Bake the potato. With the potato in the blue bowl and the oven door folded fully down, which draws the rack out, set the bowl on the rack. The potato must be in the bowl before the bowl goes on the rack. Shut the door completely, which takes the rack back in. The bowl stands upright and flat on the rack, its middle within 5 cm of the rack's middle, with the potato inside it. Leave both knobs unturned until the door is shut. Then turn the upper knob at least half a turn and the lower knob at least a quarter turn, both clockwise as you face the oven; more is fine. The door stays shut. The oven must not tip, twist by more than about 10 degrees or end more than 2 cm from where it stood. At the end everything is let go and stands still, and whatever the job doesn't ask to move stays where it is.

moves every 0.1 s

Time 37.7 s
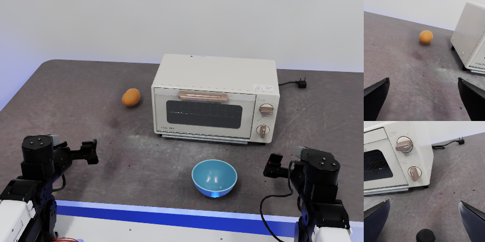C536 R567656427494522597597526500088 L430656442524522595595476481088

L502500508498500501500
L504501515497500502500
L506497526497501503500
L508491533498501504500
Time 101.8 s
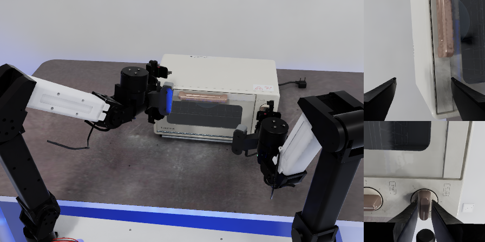C536 R558644462514499599499400499017 L490629473546518587492598484070

R498500501501500500482 L488499475
R499499501501500500485 L491502480
R499499501501500500485 L492503483
R499499501500500499485 L492504484
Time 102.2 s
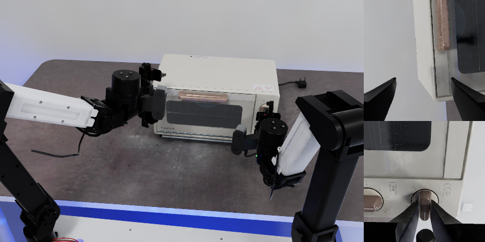C536 R558644462515498599499400498015 L486627466547518587492598485070

L493504485
L494505488
L495505489
R499499501501500506490 L496504490
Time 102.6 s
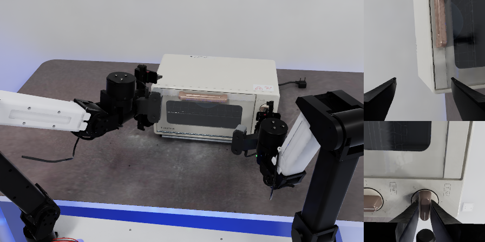C536 R558644462515498599499400498015 L484626463546518587491598485070

R499499501502500512490 L496504491
R499499501503499517490 L496505491
R498499501503499517490 L496505491
R499499501505499533490 L498505493
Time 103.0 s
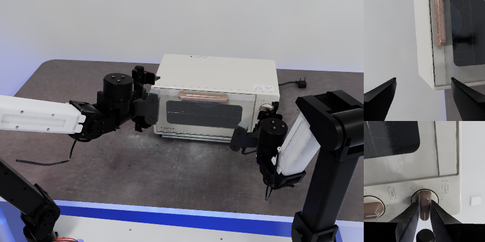C536 R558644462515498599519402495015 L483626460546518587491598485070

R499499501507499549490 L499506496
R499499501508498560490 L499506497
R499499501509498563490 L499506498
R499499501509498563490 L499506498
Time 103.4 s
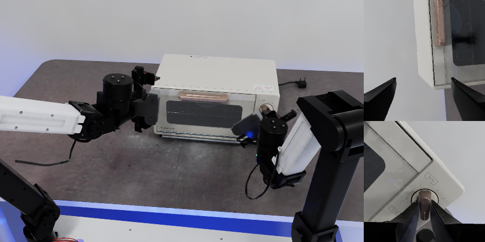C536 R558644462515498599570430488015 L483626460546518587491598484070

R499499501509498563490 L499505498
R499500501509498563490 L499505498
R499500501509498563490 L499505498
R499499501509498563490 L499505498
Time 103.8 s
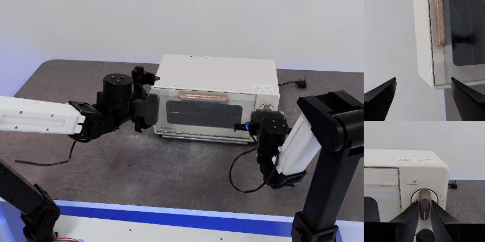C536 R558644462515499599598509485015 L483626460546518587491598484070

R498499501509498563490 L499505498
R498500501509497562490 L500504498
R498499501509497562490 L500503499
R498499501509497562490
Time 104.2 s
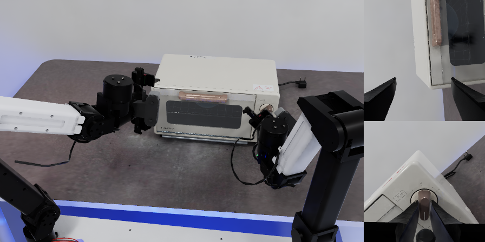C536 R558644462515499599565576491015 L483627459546519587491598483070

R498499501509497562490
R498499501509497562490
R498499501509498562490
R498499501508498552490
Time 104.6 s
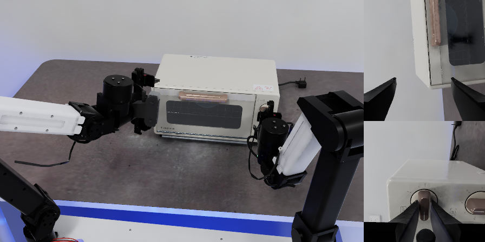C536 R558644462515499599495600502015 L483627459546519587491598483070

R498499501507498543490
R498499501504498525490
R498499501502499511490
R498499501
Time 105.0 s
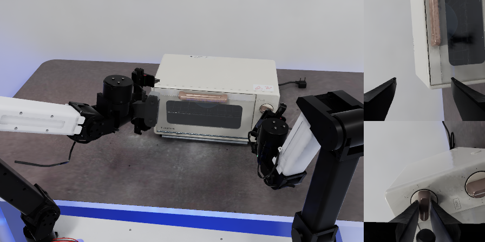C536 R558644462515498599466594507015 L483627459546519587491598483070

R498499501
R498499501
R498499501
R498499501
R498499501
R498499501500499499537
R498499501500499499537
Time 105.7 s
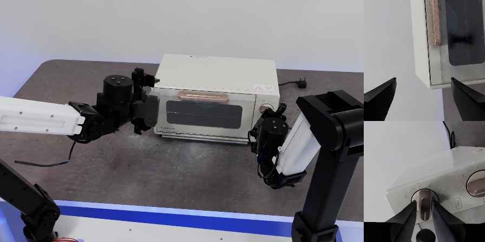C536 R558643463515498599466594507030 L483627459546519587491598483070

R499500500500499499531
R500503498499500499511
R500503499
R501502499
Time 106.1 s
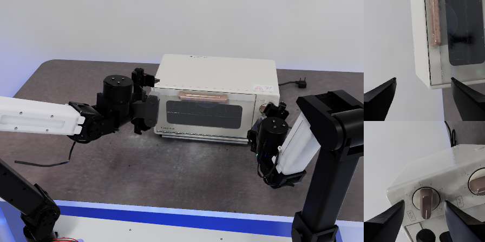C536 R557643463514497599466594507051 L483627459546519587491598483070

R501502499
R501503499
R500504495498500494500
R500504491497499490500
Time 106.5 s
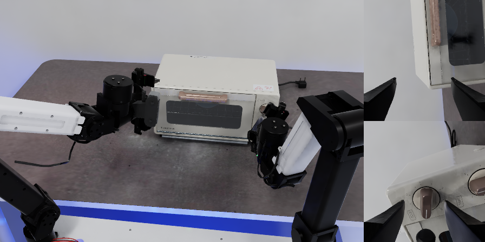C536 R557643462514497599467594507051 L483627459546519587491598483070

R499503485495498483500
R497504482493498479500
R497507483492498477500
R498510486492498476500
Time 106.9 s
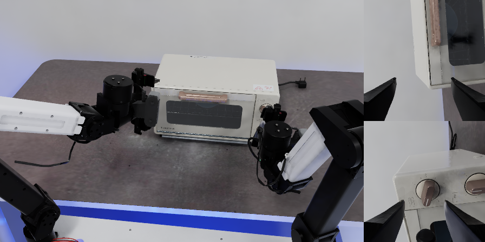C536 R556643456510500599489599501051 L483627459546519587491598483070

R500513491492498476500
R500514494492498476500
R500515497492498476500
R501516498493498476500
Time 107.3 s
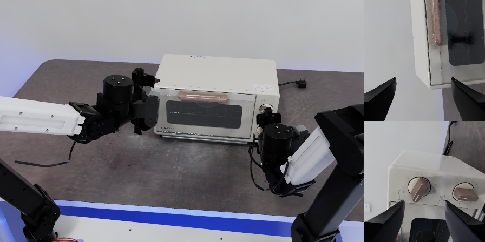C536 R556647455509506599516598493051 L483627459546519587491598483070

R501517499493497476500
R502516498493497476500
R501514498494497476500
R502516498493498476500
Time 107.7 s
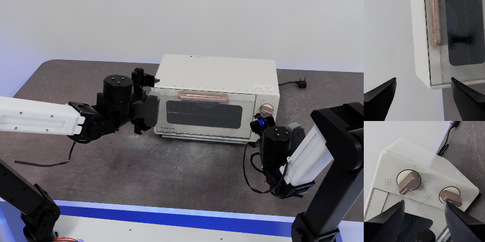C536 R556651454507511599543590487051 L483627459546519587491598483070

R502515499493498477500
R502515499493498477500
R502516499493498476500
R502516498493498476500
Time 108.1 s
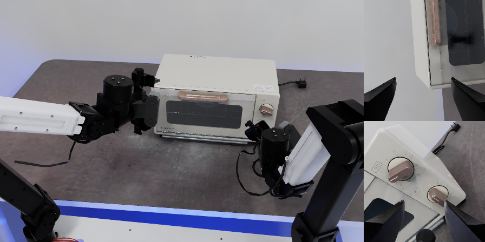C536 R556655455507516598562576483051 L483627459546519587491598483070

R502514499493498476500
R502514499493498476500
R503513504493498476500
R504512509494498477500
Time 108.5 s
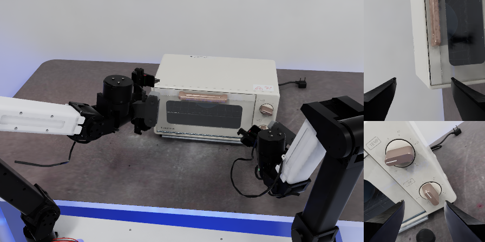C536 R556660456509521597583553481051 L483627459546519587491598483070

R505508507496499484500
R504506506496500488500
R503504507497500489500
R504505507496500489500
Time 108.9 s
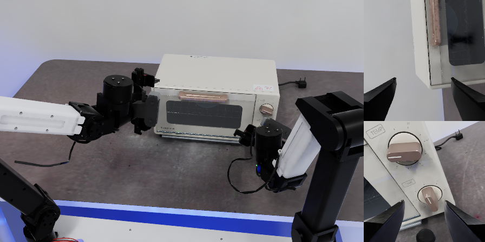C536 R556661459511523597590539480051 L483627459546519587491598483070

R505506505496500490500
R504505504497500492500
R504506504497500492500
R504505505497500492500
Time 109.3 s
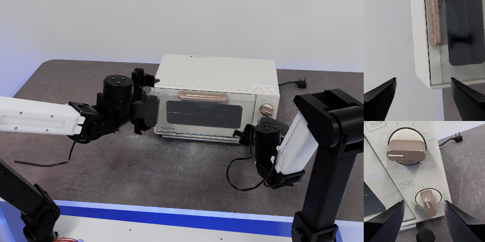C536 R557662462513525596593531480051 L483627459546519587491598483070

R504504504497500492500
R503504501498500494500
R502504499499500497500
R502503499
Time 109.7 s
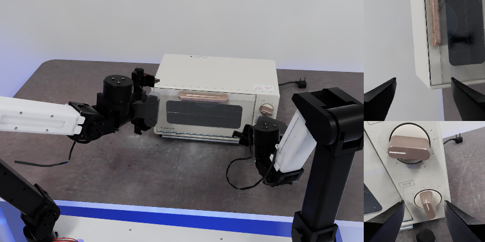C536 R557663463513526596595526480051 L483627459546519587491598483070

R502501499
R502501499
R502501499
R502501499
R502501499
R502501499
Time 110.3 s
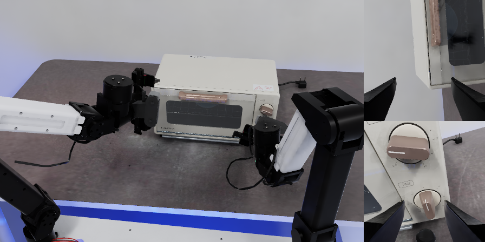C536 R557663463513525596595525480051 L483627459546519587491598483070

hold
hold
hold
R502501500499500500460
R503501500499500500460
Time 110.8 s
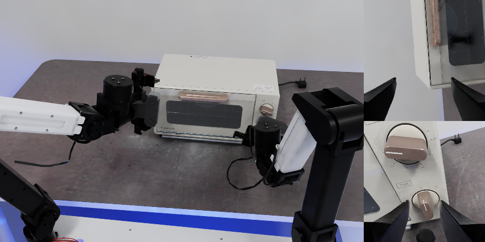C536 R558663463514526596595525479030 L483627459546519587491598483070

R502502500500500500461
R500502500500500499480
R500501500499500499482
R500502500499500500483
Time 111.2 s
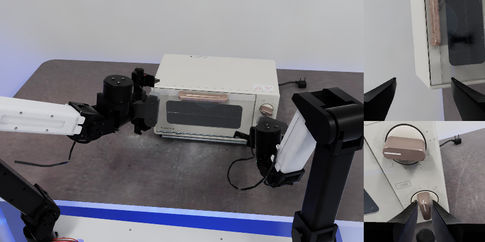C536 R558663463514525596595525480018 L483627459546519587491598483070

R500502500499500500483
hold
R500502500501503511490
R500502500502506523490
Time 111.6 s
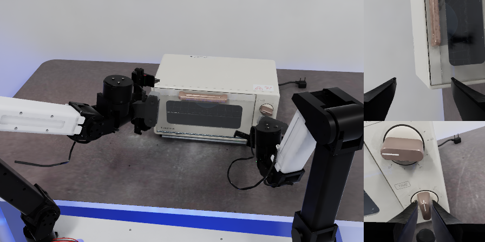C536 R558663463514525596593531479017 L483627459546519587491598483070

R500502500504510537490
R500502500505512545490
R500502500506513550490
R500502500506513551490
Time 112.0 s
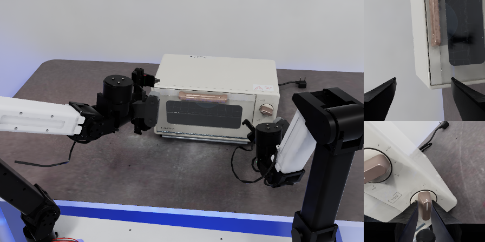C536 R558663463514525596561574472016 L483627459546519587491598483070

R499501500506513551490
R499501500506513551490
R499501500506513551490
R499501500507513551490
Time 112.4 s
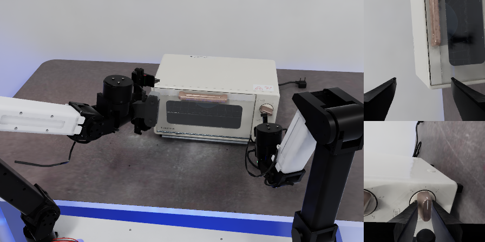C536 R558663463514525596503597474017 L483627459546519587491598483070

R499501500506512546490
R499500500505510540490
R499501500503506524490
R498501500501503511490
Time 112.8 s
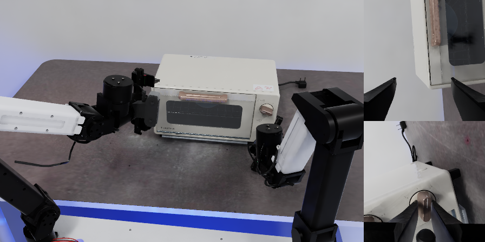C536 R559663463514525596462591481017 L483627459546519587491598483070

R498500500500501503490
hold
hold
R499500500500500501524
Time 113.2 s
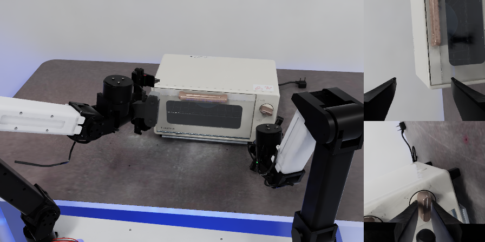C536 R558663463514525596461590482018 L483627459546519587491598483070

R499500500500500501524
R499500500500499501520
R500498502
R501497502
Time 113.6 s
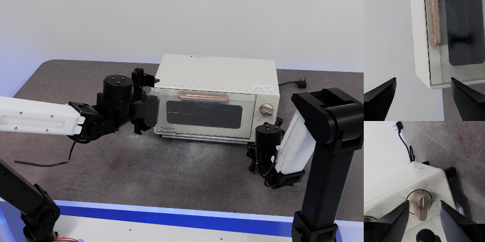C536 R558664462513527595460590480039 L483627459546519587491598483070

R501496502
R501496502
R500494497
R499491491
R498491483
R499494479
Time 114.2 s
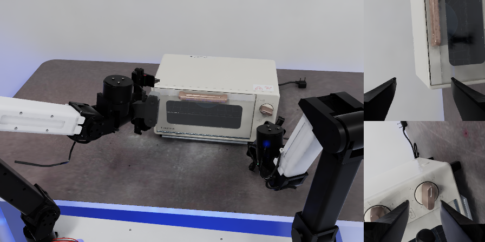C536 R557660458512524596459590483039 L483627459546519587491598483070

R500496482
R500498485
R499498487
R500498488
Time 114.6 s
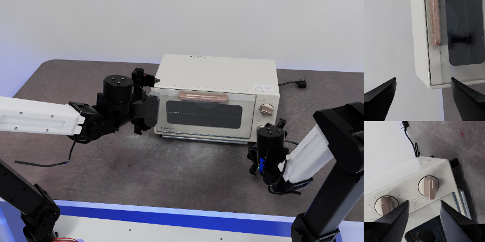C536 R556658453512524596459590483039 L483627459546519587491598483070

R500499490
R500500492
R500500493
R501500492
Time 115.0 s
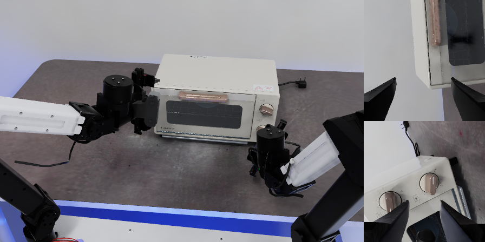C536 R556657450512524596459590483039 L483627459546519587491598483070

R501499492
R501500494
R501502497
R501502498
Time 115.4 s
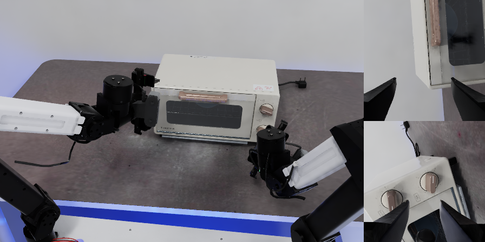C536 R556656449513525596459590482039 L483627459546519587491598483070

R501501499
R501502499
R501502499
hold
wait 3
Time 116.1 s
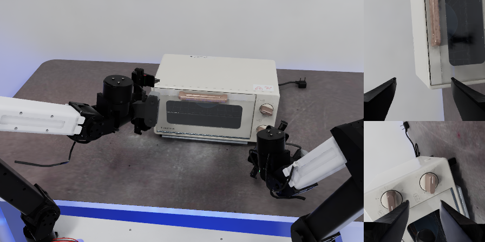C536 R556656449513525596459590482039 L483627459546519587491598483070

hold
hold
hold
hold
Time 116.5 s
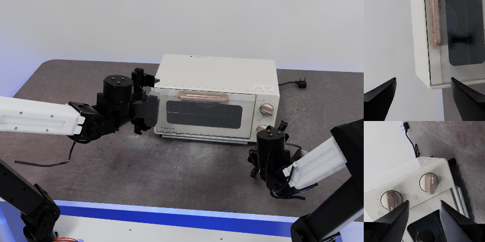C536 R556656448513525596459590482039 L483627459546519587491598483070

hold
hold
hold
hold
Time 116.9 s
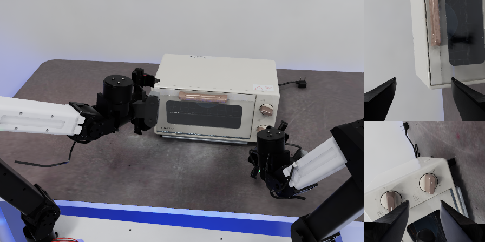C536 R556656448513525596459590482039 L483627459546519587491598483070

hold
hold
hold
hold
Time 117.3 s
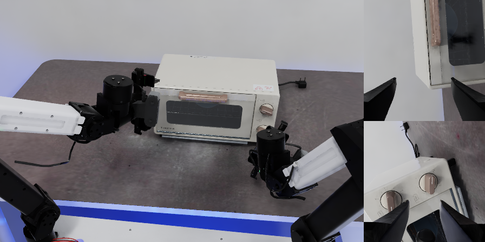C536 R556656448513525596459590482039 L483627459546519587491598483070

done
